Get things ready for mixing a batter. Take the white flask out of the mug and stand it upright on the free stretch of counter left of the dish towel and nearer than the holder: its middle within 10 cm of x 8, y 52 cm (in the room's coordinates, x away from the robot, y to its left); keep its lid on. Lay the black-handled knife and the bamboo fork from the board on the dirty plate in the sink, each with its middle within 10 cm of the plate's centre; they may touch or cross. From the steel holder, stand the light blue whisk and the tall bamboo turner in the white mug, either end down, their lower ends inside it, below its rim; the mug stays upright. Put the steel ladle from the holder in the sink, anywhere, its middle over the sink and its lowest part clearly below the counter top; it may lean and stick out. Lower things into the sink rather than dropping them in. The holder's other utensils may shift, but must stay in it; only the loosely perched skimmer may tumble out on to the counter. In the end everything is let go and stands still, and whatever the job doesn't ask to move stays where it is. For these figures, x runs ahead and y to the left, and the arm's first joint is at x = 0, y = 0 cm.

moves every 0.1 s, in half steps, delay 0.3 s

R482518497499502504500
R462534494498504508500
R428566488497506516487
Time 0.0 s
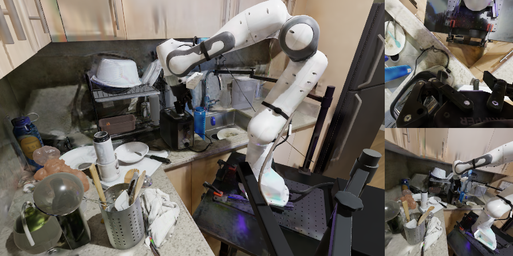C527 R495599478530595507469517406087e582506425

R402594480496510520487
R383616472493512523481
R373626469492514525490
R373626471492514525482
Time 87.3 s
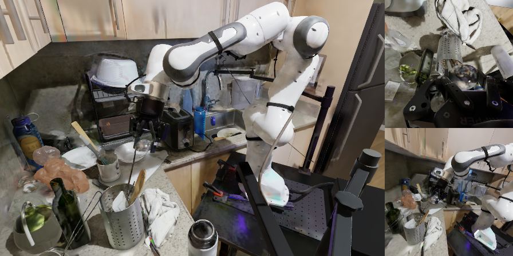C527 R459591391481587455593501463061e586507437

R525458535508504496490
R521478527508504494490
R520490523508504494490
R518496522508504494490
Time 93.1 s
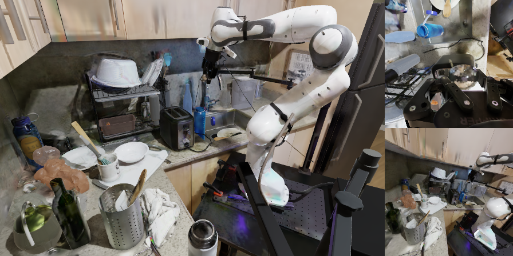C527 R519568525484595525529529409061e609516419

R524682530494538505490
R519686519492536504490
R517684518491534503490
R517682518490534505490
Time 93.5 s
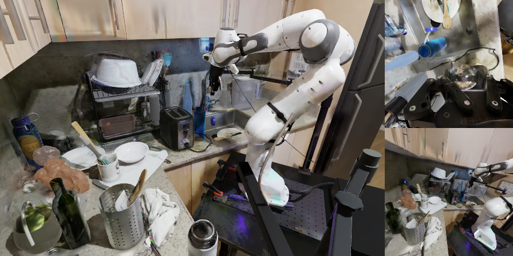C527 R526590537487595529510530405061e604513422

R514676528489534507490
R509672532488534511490
R498662541485532514490
R494634540486524512490
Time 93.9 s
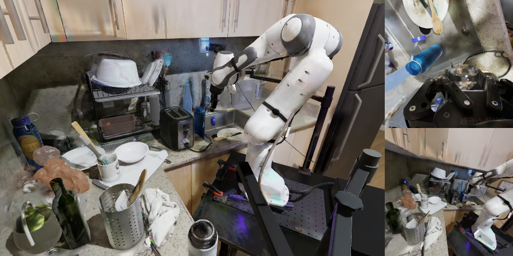C527 R528617539489596527494526404061e594509431

R497606545491518508490
R500576552495514503490
R495564557498510506490
R490570566497512510490
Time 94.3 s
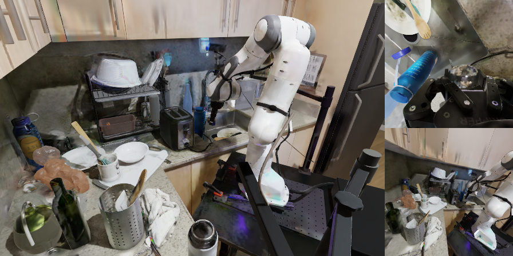C527 R528640542483596520477516404061e577507446

R487560555495508509490
R481576561491508516490
R478588571487510521490
R485588569485512521490
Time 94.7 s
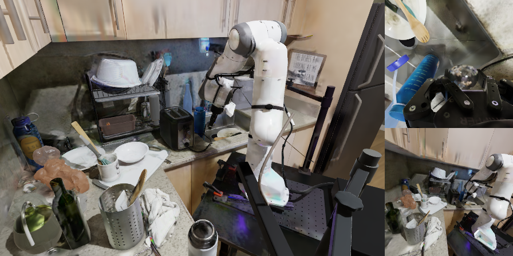C527 R529650548480596520469513406061e556510454

R493584563486512517490
R514576536485510502490
R530568511481508492490
R541568488478506483490
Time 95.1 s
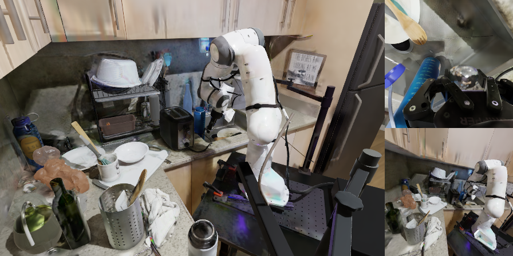C527 R528661555474595515462504408061e541518464

R552570474474506477490
R555576471470506474490
R557578472468504473490
R556584474467502471490
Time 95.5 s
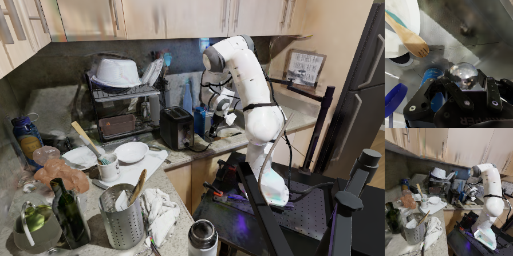C527 R533671557478597509459499409061e535526471

R553588477467500471490
R550592482467498471490e455590551
R545594485467496471490
R535584490470494474490
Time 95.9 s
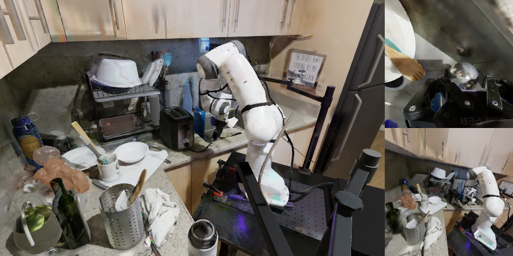C527 R541682552491599496457492410061e528534476

R527572494475496478490
R515546498483498486490
R506524502488500492490
R501508503493502496490
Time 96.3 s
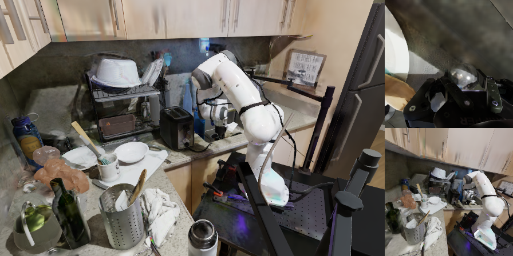C527 R547695549505598482459485410061e522545482

R497498501494504498490
R498496499496504499490
R499496497494504500490
R499496497
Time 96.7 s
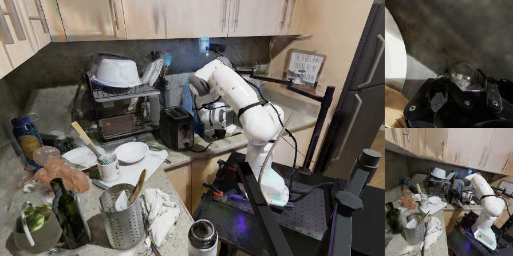C527 R549700549510597478460484410061e520552484

hold
hold
hold
R496500499
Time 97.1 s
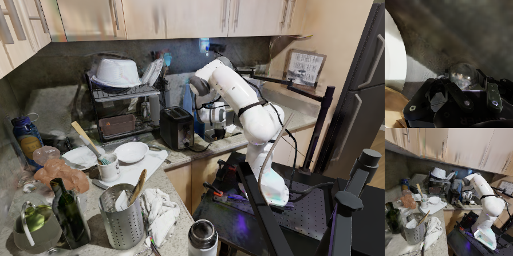C527 R549700549510597476459482411061e520552485

hold
hold
hold
hold
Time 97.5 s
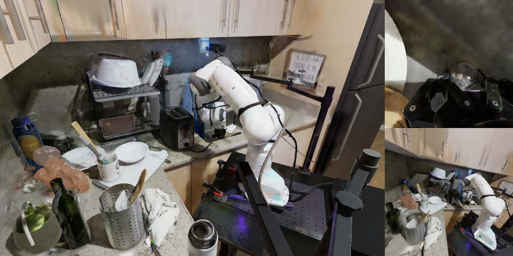C527 R549700549509596475458481411061e520552485

R500498500502500501514
R500498500502500501514
R500498500502500501514
R500498500502500501508
R498478506
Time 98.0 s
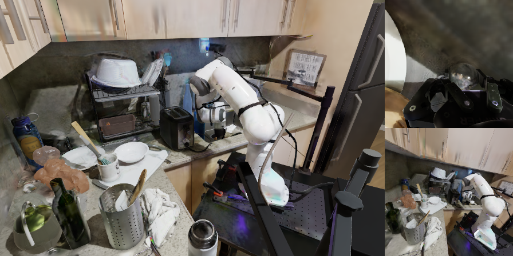C527 R549700549509596475458481411064e520552485

R497456510
R492416519
R488378524503500503500
R486348512513502512500
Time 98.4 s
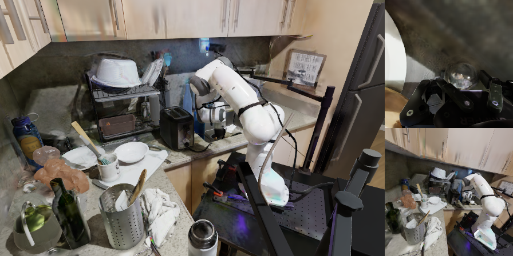C527 R549699549509596475458481411075e521551485

R485330500522502524500
R492334470531504535500e612324401
R496344451539502543500e654316389
R498366439540500546500
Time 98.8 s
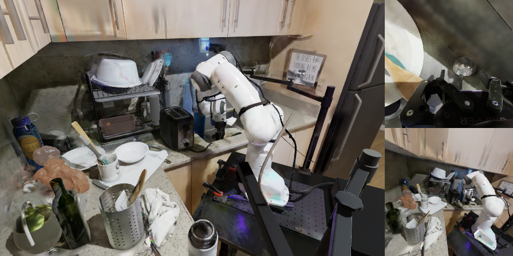C527 R549685555509598480459485410075e524543481

R494382433538500545500
R487408440532498539500
R482428450525498533500
R480454462518498524500
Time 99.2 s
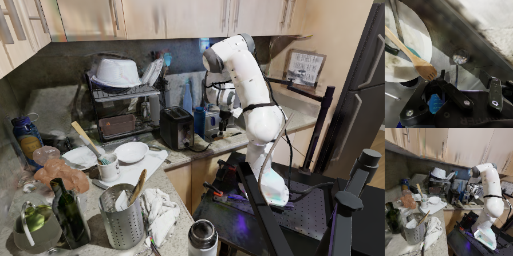C527 R551665555494600498458495409075e538523470

R482472476512498516500
R486486485508498509500
R490492491506500506500
R493496496505500504500
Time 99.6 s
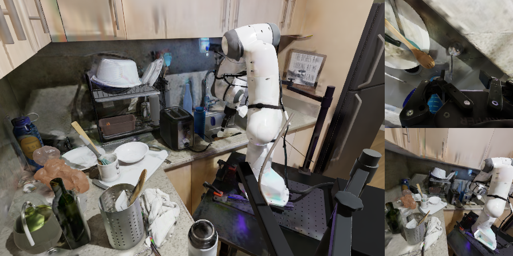C527 R551655549480598508459499409075e554512460

R495496496505500504500
R497496497
R498494499
R500494500
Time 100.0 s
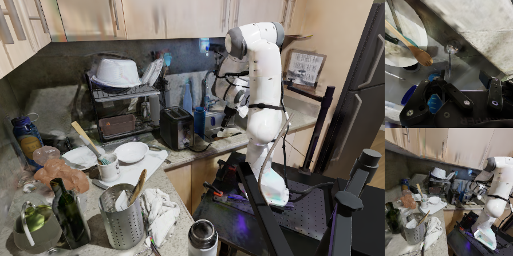C527 R549654548478597509459499409075e557511459

R499496502
hold
hold
hold
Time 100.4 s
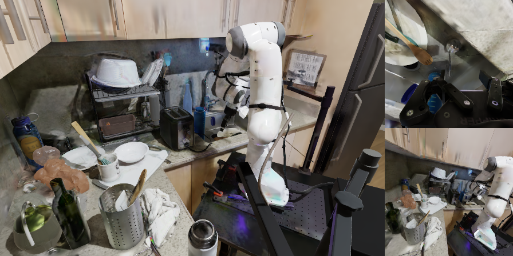C527 R549654548477597510459500409075e558511458

hold
hold
hold
hold
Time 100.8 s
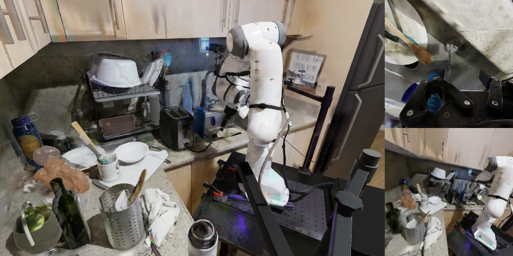C527 R549653548477597511459500409075e558511458

hold
hold
hold
hold
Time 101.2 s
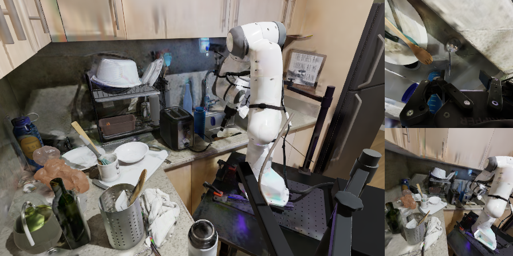C527 R549653548477597511459500409075e558511458

hold
hold
hold
hold
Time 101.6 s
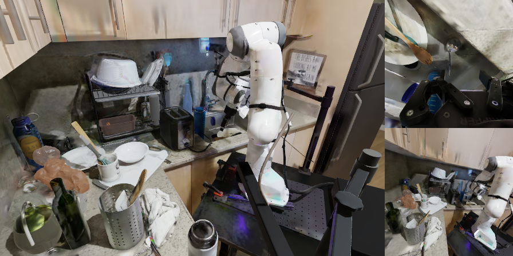C527 R549653548477597511459500409075e558511458

done
